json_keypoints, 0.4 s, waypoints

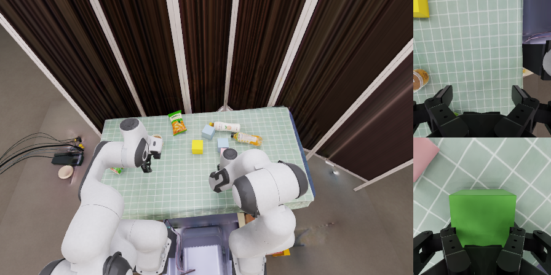R 356 -134 47, 0 0 -100, -76 -66 0, 58. L 331 250 310, -1 -1 -100, -100 -1 1, 85. Camera -88 -48 1246, 52 3 -85, 3 -100 -1
{"right": {"points": [356.1, -134.2, 167.2, 385.8, -108.1, 47.4, 326.7, -159.4, 47.1]}, "left": {"points": [331.7, 251.1, 429.9, 278.1, 250.0, 310.4, 383.0, 250.8, 309.4]}}

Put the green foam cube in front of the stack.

{"right": {"points": [356.8, -134.5, 194.4, 395.9, -99.6, 74.3, 317.0, -168.9, 74.5]}}
